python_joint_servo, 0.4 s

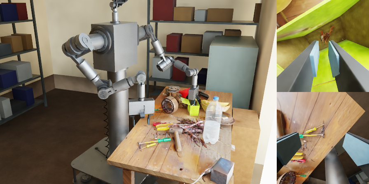R joints 115 -115 63 81 -10 -115 -99, 327 -207 184, 0 0 -100, -76 -65 0, 82. L joints -109 -70 122 -68 -28 76 -23, 425 486 73, 1 -1 -100, 6 -100 1, 16. Torso joints 130. Base. Camera 997 -1389 879, -47 81 -34, 86 50 0
right.servo_j([2.014, -2.011, 1.092, 1.416, -0.166, -2.011, -1.724])
right.gripper.move(0.082)
left.servo_j([-1.901, -1.216, 2.131, -1.187, -0.487, 1.322, -0.407])
left.gripper.move(0.016)
torso.move(0.130)
base.move(0.000, 0.000, 0.000)

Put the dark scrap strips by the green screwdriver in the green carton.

left.servo_j([-1.872, -1.151, 2.113, -1.589, -0.506, 1.645, -0.599])
left.gripper.move(0.015)
